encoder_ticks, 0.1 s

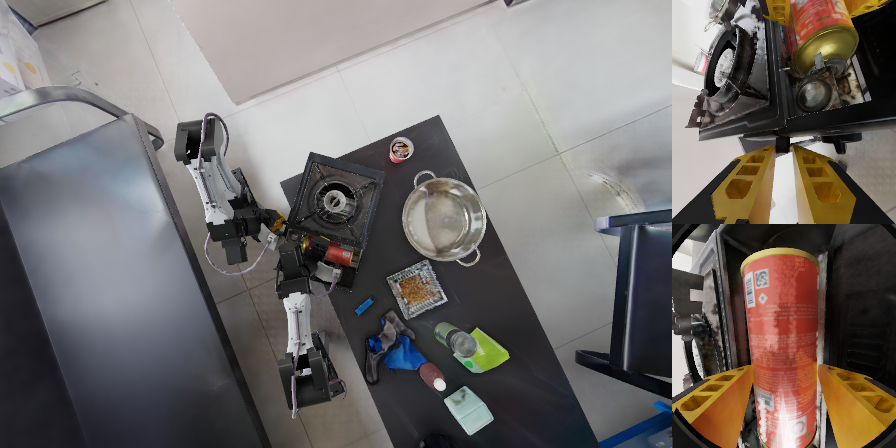R joints 76 98 50 -18 32 117, 170 24 54, 60 21 -77, -54 -60 -59, 65. L joints -107 61 23 -59 -48 -50, 89 168 71, 74 -14 -66, -61 -55 -57, 15. Camera 180 -14 1217, 6 9 -99, 90 -44 1
2912,3162,2622,1838,2417,3374,65,828,2746,2310,1376,1505,1477,15

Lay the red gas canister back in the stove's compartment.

2909,3159,2616,1844,2409,3368,29,828,2746,2310,1376,1505,1477,11
